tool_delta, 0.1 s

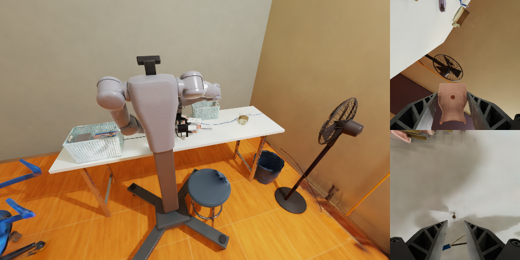R -147 748 1154, -1 100 0, 95 1 -32, 18. L 22 682 1044, 99 -1 12, -7 -82 57, 33. Camera 783, 0 56 83, 100 0 0

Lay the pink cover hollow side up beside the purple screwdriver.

R508528475507501506529 L500500500500500500493
